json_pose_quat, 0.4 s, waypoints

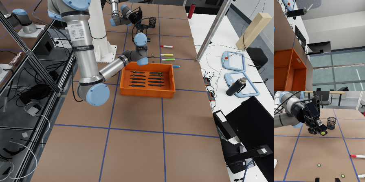R 394 -170 315, 2 81 -59, 100 -1 2, 30. L 394 17 306, 61 -79 -12, -5 -18 98, 20. Camera 394 -1140 1009, -1 56 -83, 100 6 3
{"right": {"position": [0.394, -0.170, 0.315], "rotation": [0.314, -0.631, -0.629, -0.328], "gripper": 0.030}, "left": {"position": [0.394, 0.017, 0.306], "rotation": [0.611, 0.723, 0.187, 0.262], "gripper": 0.020}}

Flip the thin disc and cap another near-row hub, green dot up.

{"right": {"position": [0.408, -0.095, 0.341], "rotation": [0.494, -0.504, -0.500, -0.501]}, "left": {"position": [0.408, -0.025, 0.340], "rotation": [0.670, 0.670, 0.228, 0.224], "gripper": 0.000}}
